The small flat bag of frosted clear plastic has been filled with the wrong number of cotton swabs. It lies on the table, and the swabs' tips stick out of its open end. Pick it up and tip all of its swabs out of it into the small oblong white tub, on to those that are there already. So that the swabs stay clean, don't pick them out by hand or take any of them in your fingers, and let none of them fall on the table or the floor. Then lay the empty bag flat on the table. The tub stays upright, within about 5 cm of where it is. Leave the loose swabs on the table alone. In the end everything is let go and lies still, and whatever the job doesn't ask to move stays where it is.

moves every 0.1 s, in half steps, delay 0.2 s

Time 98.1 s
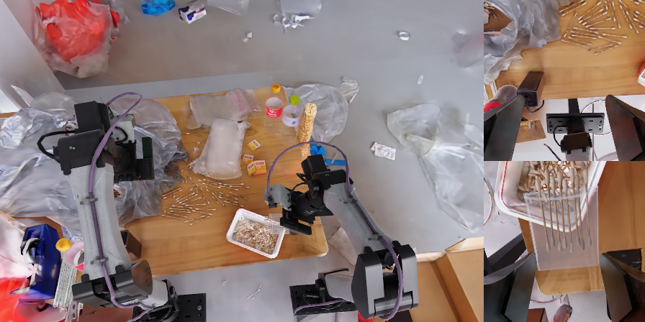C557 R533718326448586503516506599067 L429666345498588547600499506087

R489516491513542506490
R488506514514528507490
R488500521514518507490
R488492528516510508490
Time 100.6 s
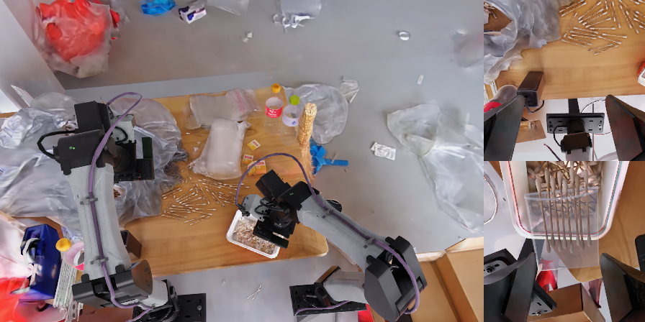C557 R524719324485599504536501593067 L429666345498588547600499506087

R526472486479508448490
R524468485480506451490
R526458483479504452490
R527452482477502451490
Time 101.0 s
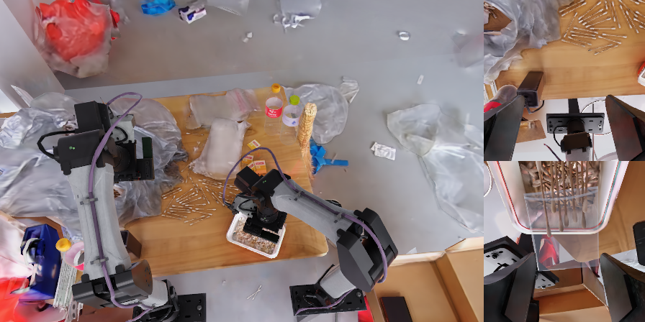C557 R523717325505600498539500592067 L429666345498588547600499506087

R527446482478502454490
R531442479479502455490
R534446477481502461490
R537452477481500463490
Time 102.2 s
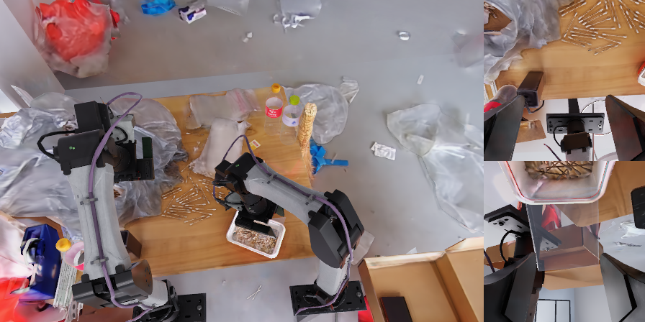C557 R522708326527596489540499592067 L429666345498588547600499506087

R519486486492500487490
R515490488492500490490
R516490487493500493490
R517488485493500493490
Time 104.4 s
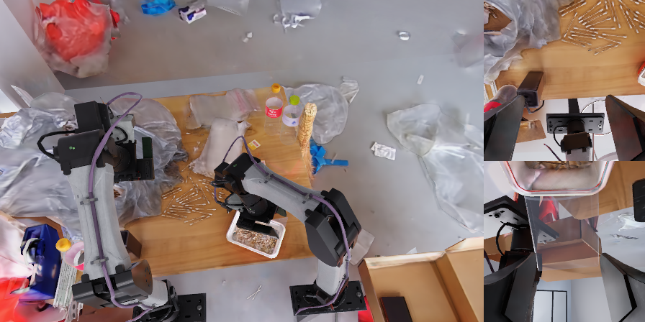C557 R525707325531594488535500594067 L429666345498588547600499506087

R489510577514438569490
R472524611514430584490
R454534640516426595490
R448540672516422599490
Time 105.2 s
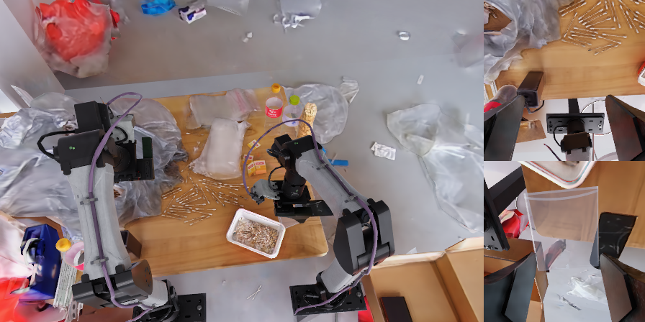C557 R538711342483595475483522596067 L429666345498588547600499506087

R458610650533464551490
R459600615536476536490
R462590600538486530490
R467574589535492523490
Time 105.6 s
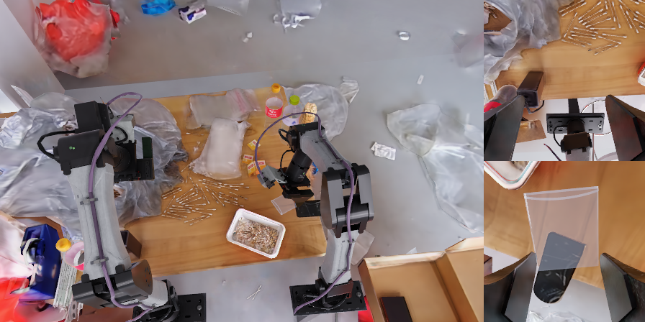C557 R537725356469589467462521590067 L429666345498588547600499506087

R471564584534496521490
R472548582534500518490
R475538577531500518490
R473528576531502518490
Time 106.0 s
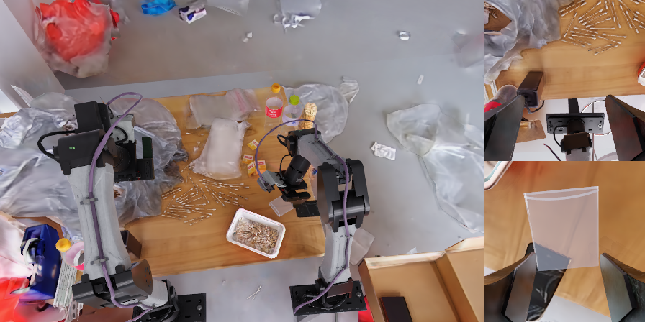C557 R536732357468589467458518589067 L429666345498588547600499506087

R474526574529502517490
R476526573528502516490
R477526571528502516490
R479524568527500513490
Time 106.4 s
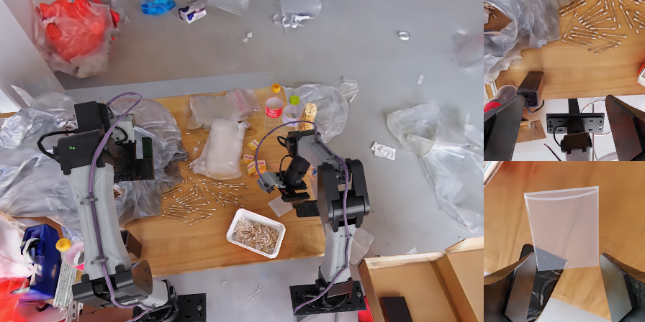C557 R535733358466589469458516590067 L429666345498588547600499506087

R482516563527500511490
R485510555525500509490
R488508547522500507490
R493506539517500504490
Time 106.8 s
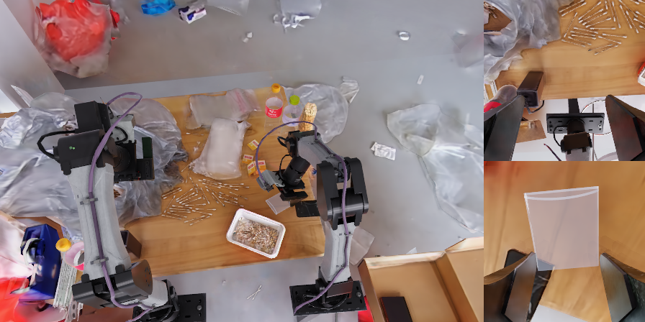C557 R534735362462588473458510590067 L429666345498588547600499506087

R496504528513500502490
R499504519510500499490
R499502512
R501500506
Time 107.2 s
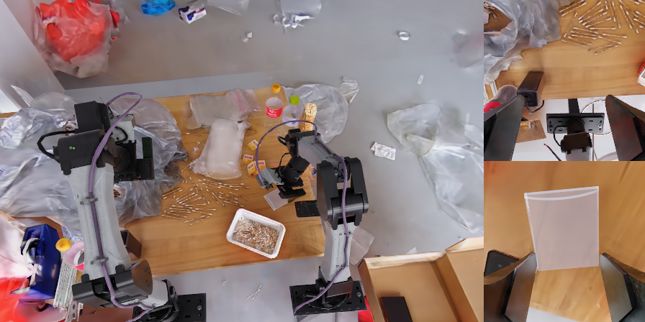C557 R533736366460589479458503591066 L429666345498588547600499506087

hold
hold
R501498498
hold
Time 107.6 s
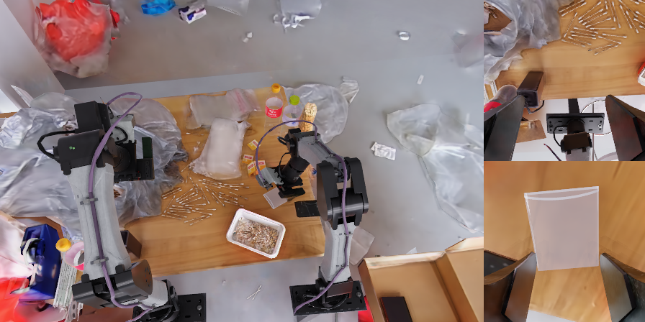C557 R532736367460589480458502591066 L429666345498588547600499506087

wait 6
R503498499498500499517
R503496499498500499517
R503494499498500499513
R501490498
R501464498
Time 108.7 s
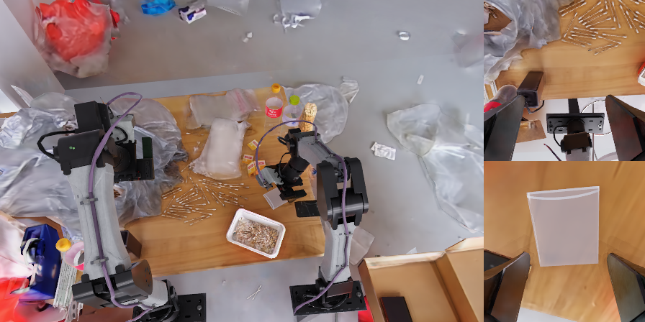C557 R533736367460590480458502591082 L429666345498588547600499506087

R501438498
R500396500
R501364496
R501372488
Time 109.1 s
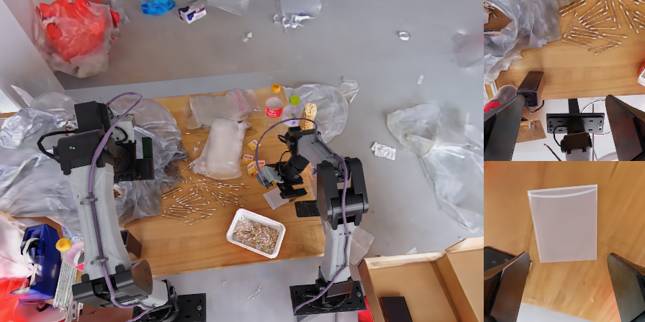C557 R532732368461590480458502591082 L429666345498588547600499506087

R504392476
R505434467491500499500
R504462472491500499500
R503474478
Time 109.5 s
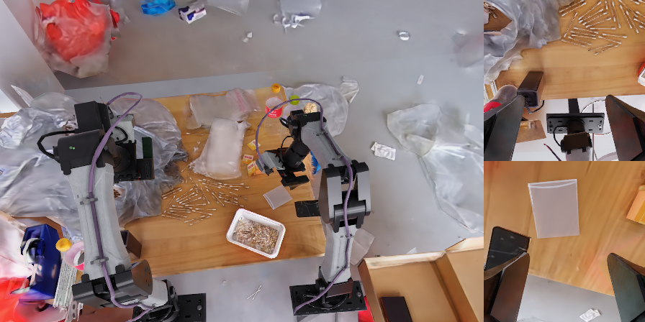C557 R532717370460590482458500591082 L429666345498588547600499506087

R502474487
R501476491
R501476491
R502478494
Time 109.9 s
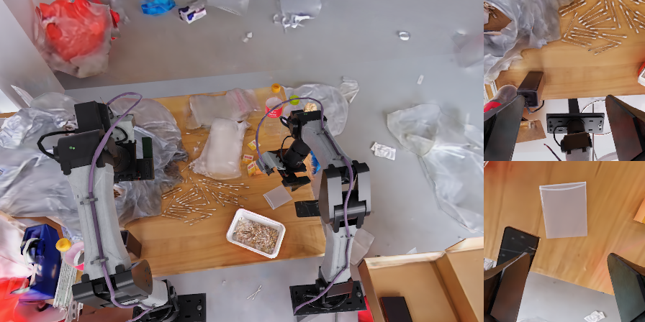C557 R533716368461590479458503591082 L429666345498588547600499506087

R501480496
R500488500
hold
hold
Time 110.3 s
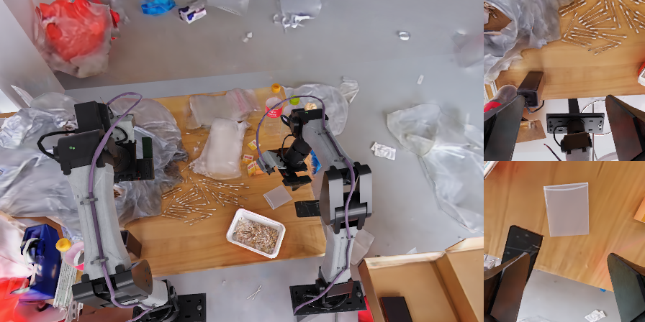C557 R533713367461590480458502591082 L429666345498588547600499506087

hold
hold
hold
hold
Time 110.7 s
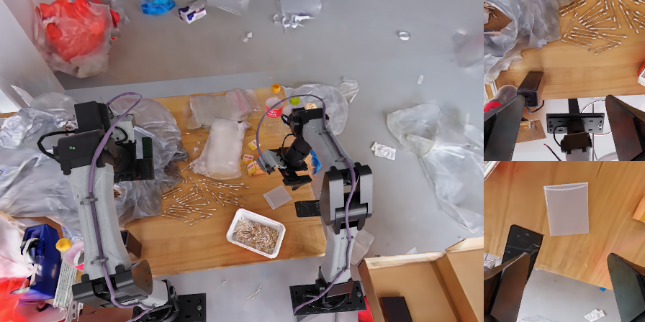C557 R533713367461590479458502591082 L429666345498588547600499506087

hold
hold
hold
hold
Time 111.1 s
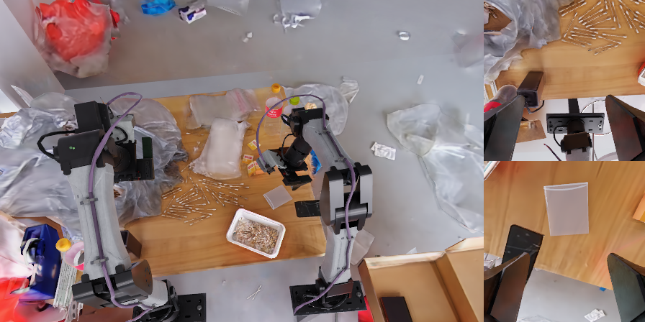C557 R533713367461590479458502591082 L429666345498588547600499506087

hold
hold
hold
hold
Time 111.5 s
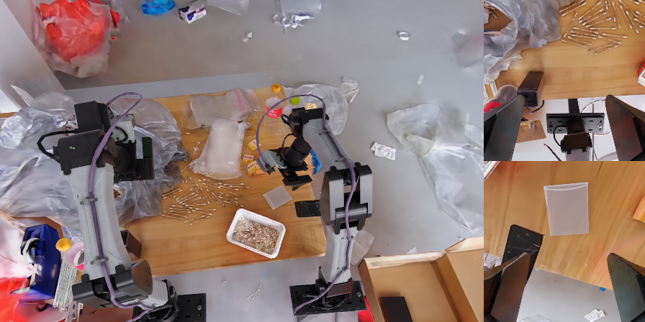C557 R533713367461590479458502591082 L429666345498588547600499506087

hold
hold
hold
hold
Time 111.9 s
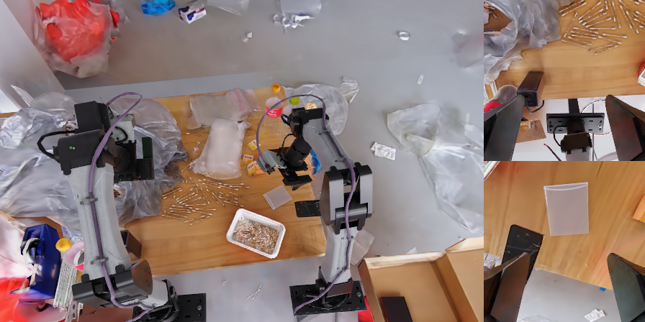C557 R533713367461590479458502591082 L429666345498588547600499506087

done
